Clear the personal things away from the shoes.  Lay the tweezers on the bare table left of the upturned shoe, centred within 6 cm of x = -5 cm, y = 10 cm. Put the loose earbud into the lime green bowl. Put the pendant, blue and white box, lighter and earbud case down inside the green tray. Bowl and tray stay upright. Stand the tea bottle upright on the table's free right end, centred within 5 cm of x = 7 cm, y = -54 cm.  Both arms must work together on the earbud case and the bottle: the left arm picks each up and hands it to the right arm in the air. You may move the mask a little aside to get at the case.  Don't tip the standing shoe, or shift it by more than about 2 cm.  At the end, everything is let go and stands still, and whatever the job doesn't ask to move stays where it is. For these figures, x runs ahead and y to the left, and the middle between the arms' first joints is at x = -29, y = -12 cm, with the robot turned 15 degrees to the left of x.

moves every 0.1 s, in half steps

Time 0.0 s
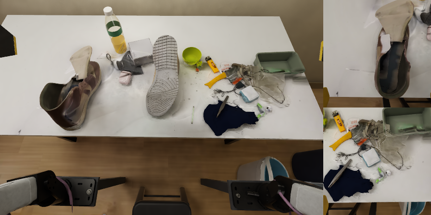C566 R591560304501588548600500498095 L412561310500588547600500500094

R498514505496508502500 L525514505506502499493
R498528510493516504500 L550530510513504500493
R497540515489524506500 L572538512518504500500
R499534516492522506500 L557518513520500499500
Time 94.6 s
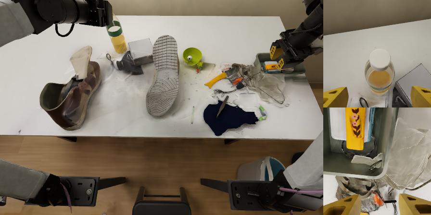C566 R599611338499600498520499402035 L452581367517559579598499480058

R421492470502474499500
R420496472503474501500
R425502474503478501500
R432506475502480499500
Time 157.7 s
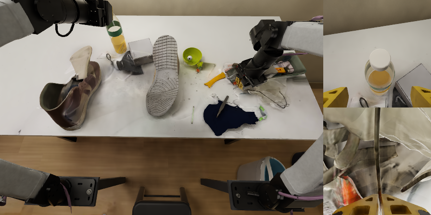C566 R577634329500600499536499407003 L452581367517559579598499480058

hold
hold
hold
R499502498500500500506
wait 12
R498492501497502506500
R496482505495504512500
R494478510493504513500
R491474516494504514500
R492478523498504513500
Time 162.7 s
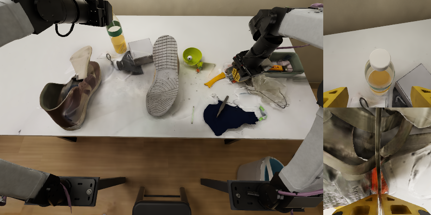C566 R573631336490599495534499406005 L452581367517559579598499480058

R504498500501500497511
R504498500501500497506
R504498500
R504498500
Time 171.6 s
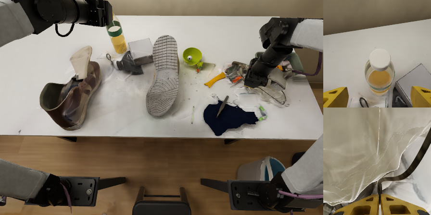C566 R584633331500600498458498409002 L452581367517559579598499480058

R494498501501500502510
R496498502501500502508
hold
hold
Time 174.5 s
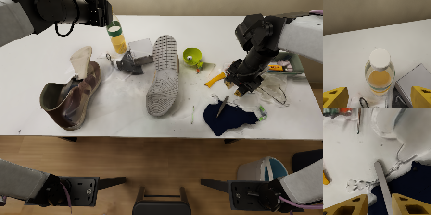C566 R563621317502600498563497422022 L452581367517559579598499480058

R498486492509470495506
R498486492510470497506
R494486489510468497500
R494486492510468497500
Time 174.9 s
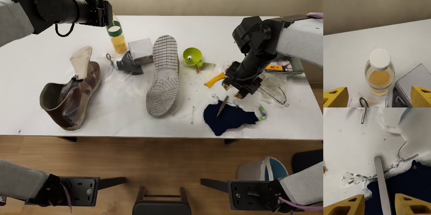C566 R561621315502600499572498431027 L452581367517559579598499480058

R495486496508476498500
R500486500508484498500
R504486500507492496500
R505486502507494496500
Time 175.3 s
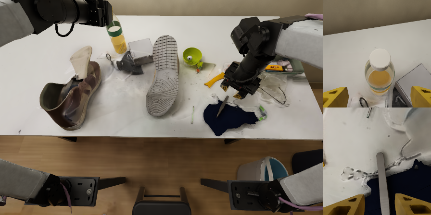C566 R560621315502600499576498436027 L452581367517559579598499480058

R505488502507494496500
R505486502508494498500
R504488500508494498500
R504488500508496498500
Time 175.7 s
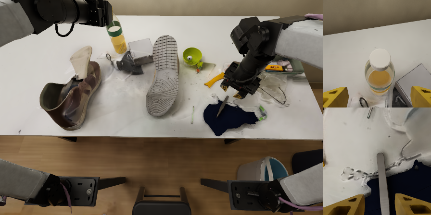C566 R560621315502600499577498436027 L452581367517559579598499480058

R504488500508496498500
R504486500508496498500
R504486500508496498500
R504486500508496498500
R504486500508496498500
R504504500507494496500
R507524501507492496500
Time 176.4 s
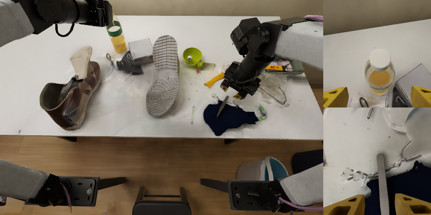C566 R561622315502600500577498436027 L452581367517559579598499480058

R505538502505490497500
R506542506506492499500
R504538512506492499500
R504536512504492500500
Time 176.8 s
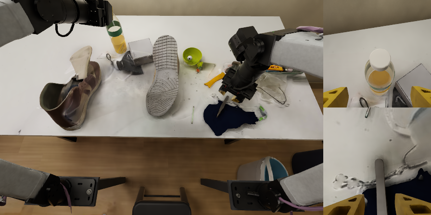C566 R561627314502600502579499439027 L452581367517559579598499480058

R505534509504492498500
R506534506501494497500
R506528503
R506528503
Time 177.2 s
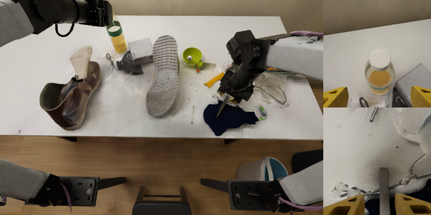C566 R561630315502600503580500440027 L452581367517559579598499480058

R507528501
R508524498
R508522498
R507520501
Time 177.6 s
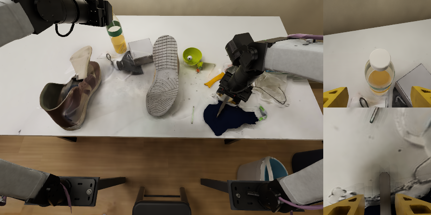C566 R560632316502600503580500441027 L452581367517559579598499480058

R509518500
R508516498
R509514495
R507512496
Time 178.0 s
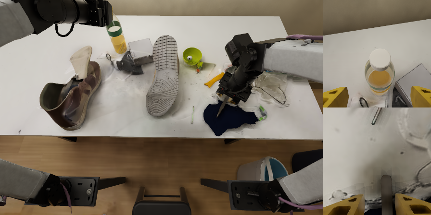C566 R560633316502600504581501441027 L452581367517559579598499480058

R509512495
R510512497
R507512496
R507512496
R507512496
R509512495
R509512495
R507510496
R506508499
R506508499
R506508499
R506506499
R506506499
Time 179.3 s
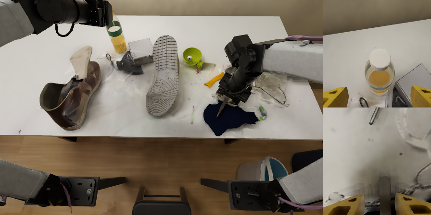C566 R561634316502600503581500441027 L452581367517559579598499480058

R504506498
R504504498
R504504498
R504504498
R504504498
R504504498
R504504498
R504504498
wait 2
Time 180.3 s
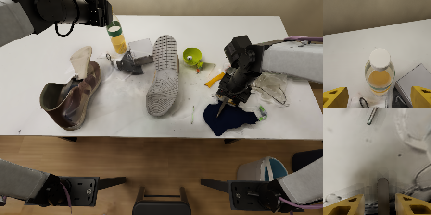C566 R561634315503600503581499442027 L452581367517559579598499480058

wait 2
R500500500500500500495
R500500500500500500495
R500500500500500500494
R500500500500500500494
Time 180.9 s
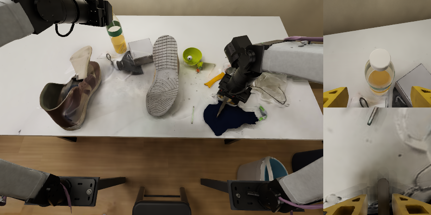C566 R561634315503600503581499442021 L452581367517559579598499480058

R500500500500500500494
R500500500500500500494
R500500500500500500494
R500500500500500500495
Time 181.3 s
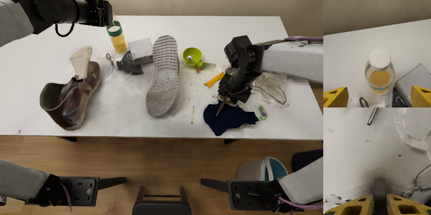C566 R561634315503600503581499442012 L452581367517559579598499480058

R500500500500500500495
R500500500500500500495
R500500500500500500495
R500500500500500500495
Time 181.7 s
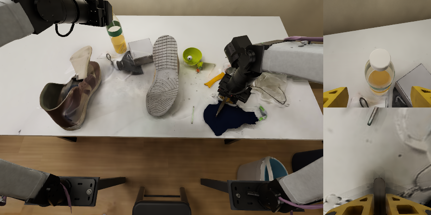C566 R561634315503600503581499442011 L452581367517559579598499480058

R500500500500500500507
hold
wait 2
R500472500 L504512516
R500446500 L509526534
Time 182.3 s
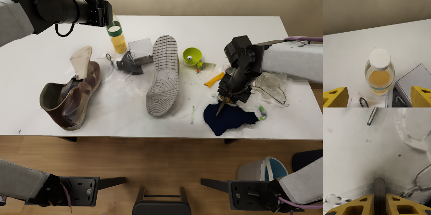C566 R561634315503600502581498442011 L452582368517559579598499480058

R497418499 L514536552
R494396506 L515542562
R480386504506490503500 L512530553
R469386496507482501500 L509516543
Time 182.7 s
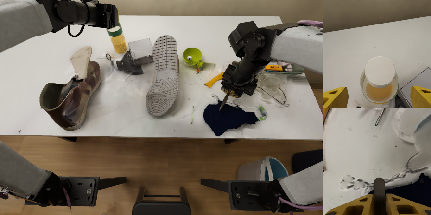C566 R560623317503600503582499443011 L453590375516561577598499480058

R459392490505474502500 L507504535506500499500
R464416487503478501500 L506496528506500499500
R453424489504476500500 L504500525
R443430487505474502500 L505506522
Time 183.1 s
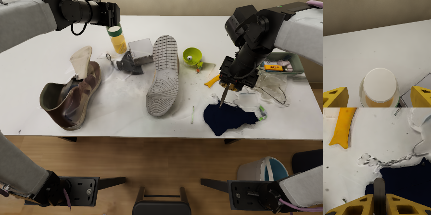C566 R554613317503600504588499453011 L454590378516560578598499480058

R432428491508470502500 L505508522
R420440495511468503500 L506508520
R416454495513470502500 L503506519
R410468496511468503500 L503504519
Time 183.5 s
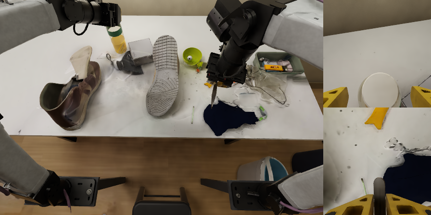C566 R541606316501600509595502469011 L454592379516560578598499480058

R433478497508478502500 L504502516
R432484504508478502500 L505500513
R428488504510478502500 L504500512
R409486508513472502500 L502500512
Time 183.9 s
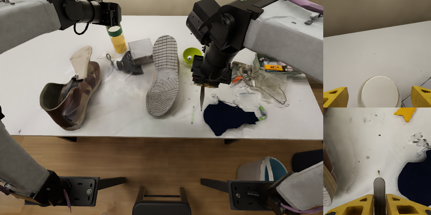C566 R533606315500599511598502479011 L455592380517560578598499480058

R421484505512476505500 L501502511
R421482508512478505500 L501504511
R420482511513476507500 L503504510
R407482513514474506500 L503504510
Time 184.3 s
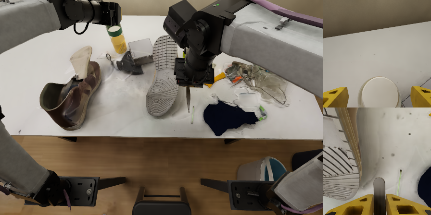C566 R519606315498599514600503494011 L455591380517560578598499480058

R421486505512476505500 L503504510
R420486506512476505500 L501504511
R416484508512476505500 L501504511
R404482510514472506500 L502504508
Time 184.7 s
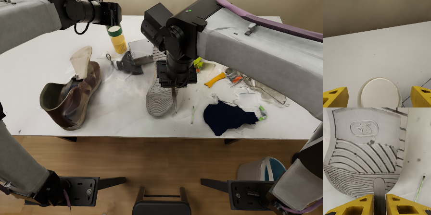C566 R507606315495598518600504507011 L455592380517560578598499480058

R419484505512476505500 L502500508
R421484501512476505500 L501498506
R419482505512476505500 L501500506
R406482507514472504500 L501500506
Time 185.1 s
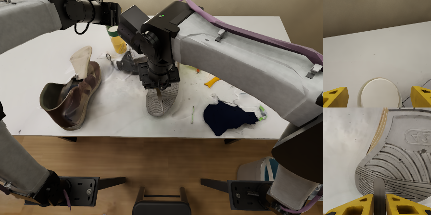C566 R496606315492598521598505518011 L455592380517560578598499480058

R421486501509476504500 L501500506
R423490496508474502500 L501500506
R424490497508472502500 L503500505
R410488500511470503500 L503500505
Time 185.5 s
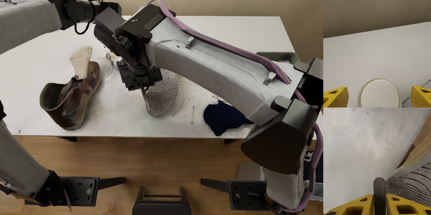C566 R482606316487596524594505533011 L455592381517560579598499480058

R427488495509476504500 L502500504
R434506490507476501500
R439522492504478498500
R444520498504482500500
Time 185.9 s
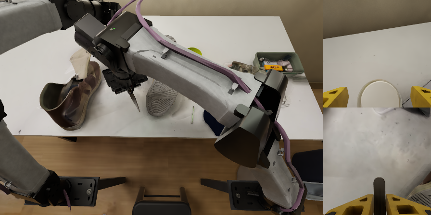C566 R471609316484595525590504544011 L455592381517559579598499480058

R454542495501488497500
R468556490497492495500
R473542496
R474550498499498498500
